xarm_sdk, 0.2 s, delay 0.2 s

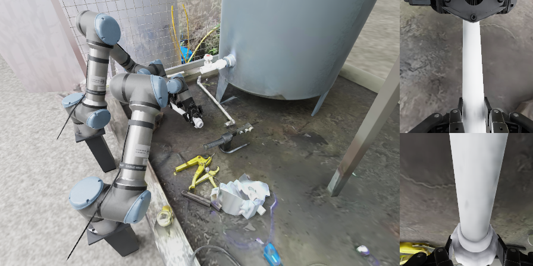R 620 75 71, 16 -59 -79, 97 26 0, 63. L 550 323 61, 12 -45 -88, -96 -27 0, 32. Camera 188 -794 958, 32 63 -71, 89 -46 0
right.set_servo_cartesian([620.3, 75.3, 70.6, 179.8, 37.5, 104.9])
right.set_gripper_position(607)
left.set_servo_cartesian([549.8, 322.8, 60.8, 179.9, -27.9, -74.4])
left.set_gripper_position(314)

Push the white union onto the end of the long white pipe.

right.set_servo_cartesian([620.0, 75.9, 61.2, 179.8, 37.6, 104.9])
right.set_gripper_position(218)
left.set_servo_cartesian([550.1, 322.5, 51.2, 180.1, -28.0, -74.5])
left.set_gripper_position(0)
